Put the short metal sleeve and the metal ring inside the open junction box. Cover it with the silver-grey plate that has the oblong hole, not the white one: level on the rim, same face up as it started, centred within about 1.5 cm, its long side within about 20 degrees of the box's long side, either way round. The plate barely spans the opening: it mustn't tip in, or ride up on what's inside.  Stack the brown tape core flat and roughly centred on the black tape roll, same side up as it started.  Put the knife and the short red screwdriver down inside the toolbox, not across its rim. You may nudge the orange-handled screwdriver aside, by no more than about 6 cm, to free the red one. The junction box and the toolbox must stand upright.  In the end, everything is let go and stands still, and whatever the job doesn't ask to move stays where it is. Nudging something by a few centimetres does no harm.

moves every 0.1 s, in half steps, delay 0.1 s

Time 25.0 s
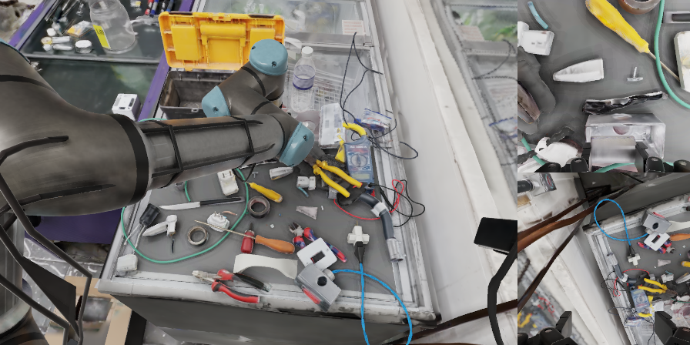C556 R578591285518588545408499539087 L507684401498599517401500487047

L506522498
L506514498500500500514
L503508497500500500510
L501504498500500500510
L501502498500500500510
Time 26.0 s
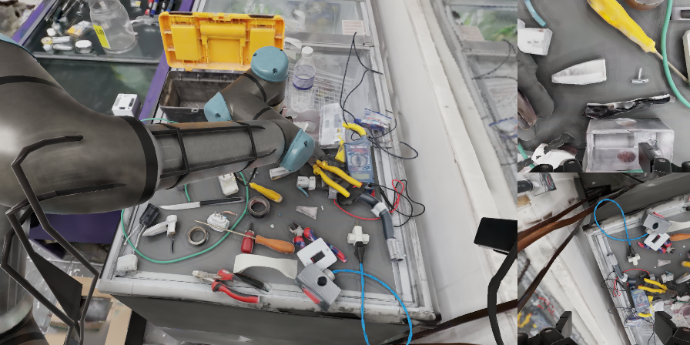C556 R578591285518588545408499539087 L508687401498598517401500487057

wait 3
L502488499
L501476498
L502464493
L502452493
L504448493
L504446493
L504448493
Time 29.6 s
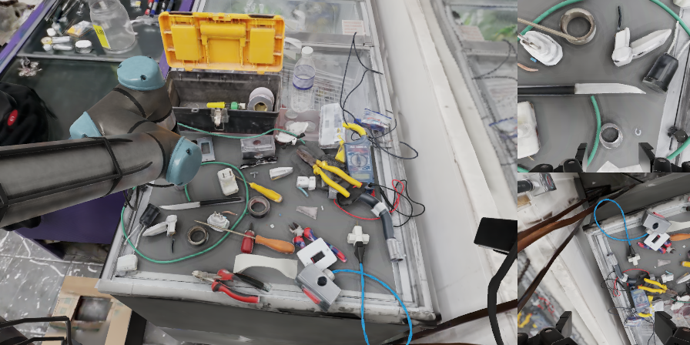C556 R578591285518588545408499539087 L450682372500600500401500487057

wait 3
L502500501500498500500
L501500502500492500500
L501502502500482500500
L501502502500472500500
L501504502500460500500
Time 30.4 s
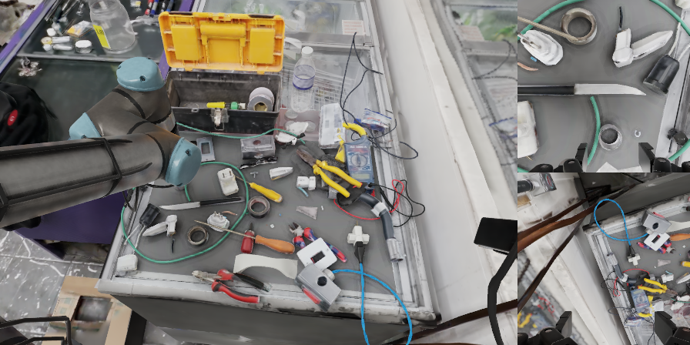C556 R578591285518588545408499539087 L450682372500600500401500483057

L500504500500448500500
L500506500500438500500
L500506500500430500500
L499508498500424500500
L499510498500418500500
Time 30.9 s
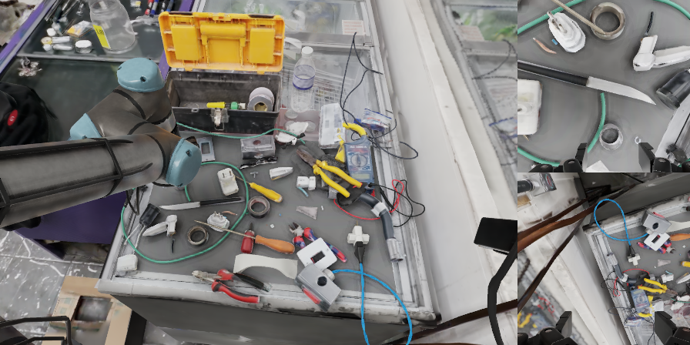C556 R578591285518588545408499539087 L450683372500600500411500455057

L499510498500414500500
L498510499500412500500
L498510499500410500500
L498510501500412500500
L498510501500414500500
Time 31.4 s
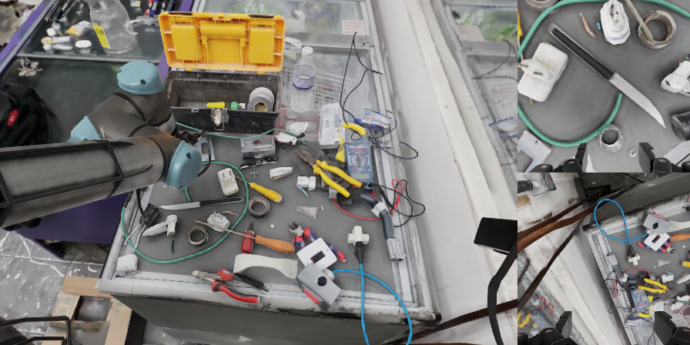C556 R578591285518588545408499539087 L450684372500600500440500420057

L498510501500418500500
L498508499500424500500
L498508499498432501500
L498506499498442501500
L498506499498454501500
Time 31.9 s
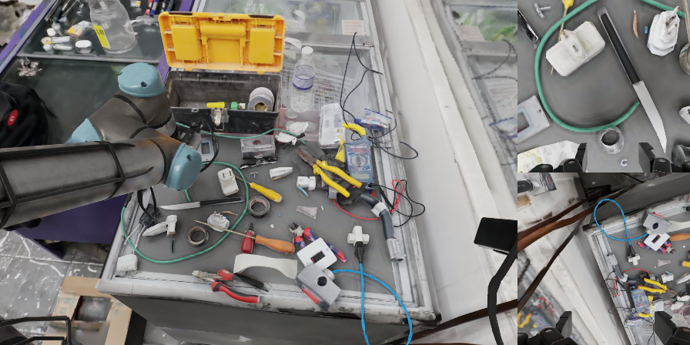C556 R578591285518588545408499539087 L450685372500600500476500403057

L498504499500466500500
L500504500500478500500
L500502500500488500500
L500502500500494500500
hold
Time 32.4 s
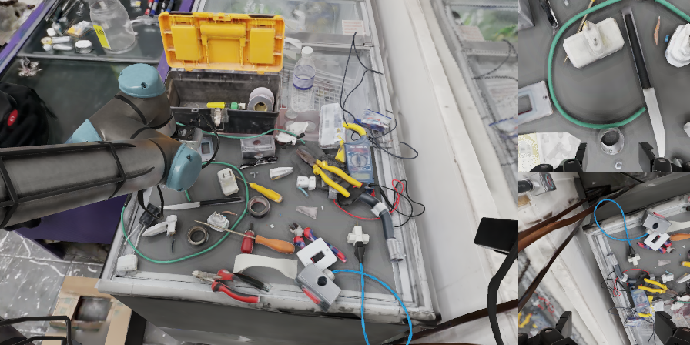C556 R578591285518588545408499539087 L450686372500600500490500401057

hold
hold
L499514498500500500489
L499524498500500500489
L500536500500500500489
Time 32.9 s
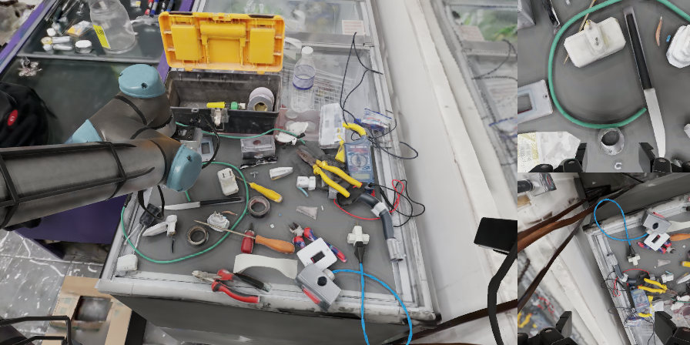C556 R578591285518588545408499539087 L450687372500600500490500400057

L500542500
L500534500
L500530500
L500526500
L500518500
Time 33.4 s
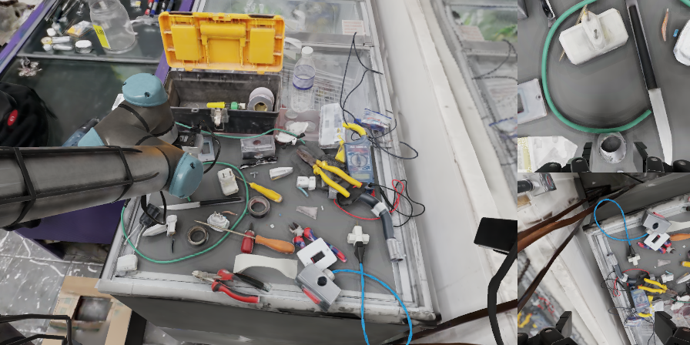C556 R578591285518588545408499539087 L450692372500600500490500400046

L500512500
L500506500500500500460
L500504500500500500460
L500502500500500500460
hold
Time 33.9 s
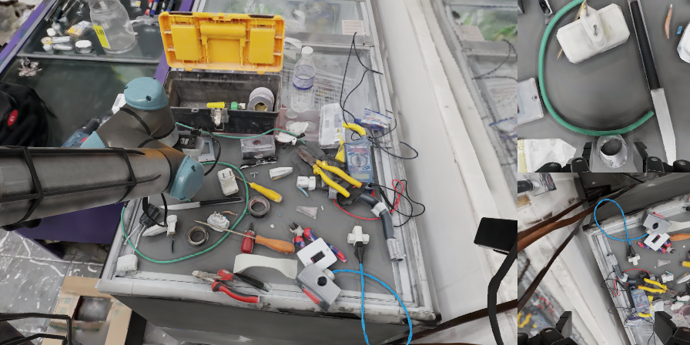C556 R578591285518588545408499539087 L450694372500600500491500400033

L500500500500500500467
L500500500500500500468
L500500500500500500468
L500498500500500500468
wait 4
L500488500
L500476500
L500464500
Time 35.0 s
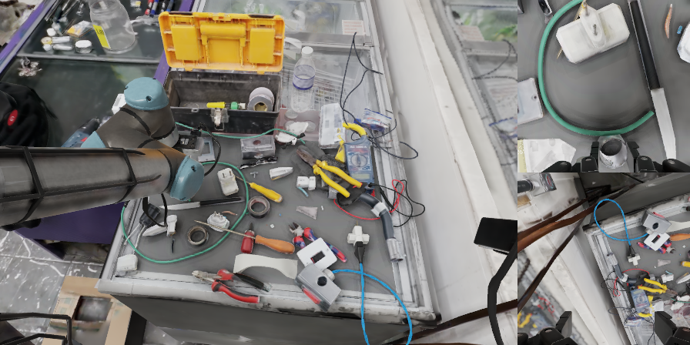C556 R578591285518588545408499539087 L450693372500600500491500400032

L501452504
L501448504
L501446504
L501446504
L501446504
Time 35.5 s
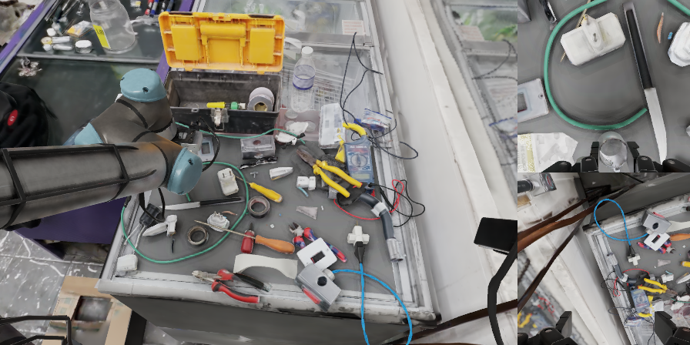C556 R578591285518588545408499539087 L450687372500600500491499400032

L501446502
L501446502
L501458502
L501470504
L501480504
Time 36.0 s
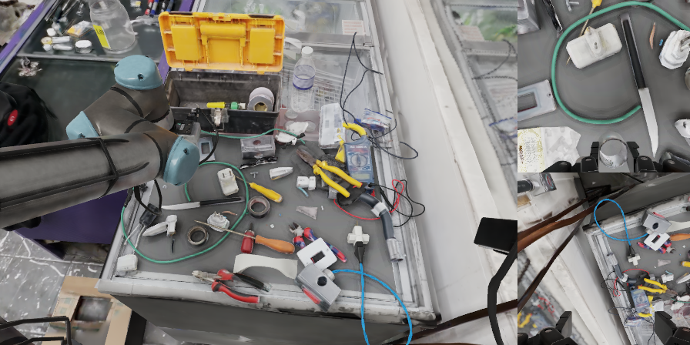C556 R578591285518588545408499539087 L450680371500600500491500400032

L501488504
L501492504
L501494504
L501494502
L501496502
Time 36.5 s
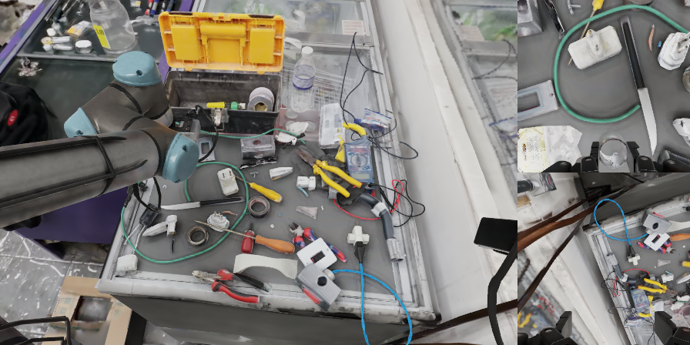C556 R578591285518588545408499539087 L450679372500600500491500400032

hold
hold
L503500503500504500490
L513498509500512500490
L526496519500524500490
L544494531498538501490
